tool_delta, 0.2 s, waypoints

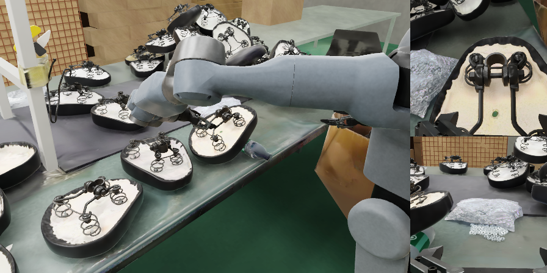R 446 486 1013, -70 24 68, 69 -2 72, 103. L 11 499 995, 60 49 63, 65 16 -75, 88. Camera 661, 0 49 87, 100 -1 0

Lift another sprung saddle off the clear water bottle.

R500500500 L500502502500500500501
